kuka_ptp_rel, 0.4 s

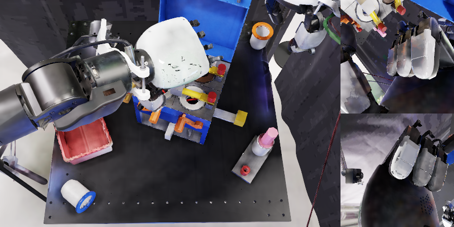R joints 18 -54 69 -5 -42 -75, 519 -214 235, -8 30 -95, -92 -40 -5, 38, tips 32 102 73, 33 39 78, 25 75 6, 39 75 -6, 52 74 -22. L joints 1 -68 52 13 14 71, 437 -31 204, 3 -30 -95, 59 -77 26, 70, tips 21 -116 72, 19 -21 75, 23 -72 9, 39 -70 -3, 56 -67 -12. Camera 149 -8 721, 40 -1 -92, 0 -100 1

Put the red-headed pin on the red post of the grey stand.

R: PTP_REL {A1 -6.68, A2 2.09, A3 1.27, A4 1.47, A5 4.34, A6 7.07}
R: GRIP(43.9)
L: PTP_REL {A1 -2.66, A2 -13.71, A3 10.96, A4 -0.64, A5 10.25, A6 5.96}
L: GRIP(75.9)
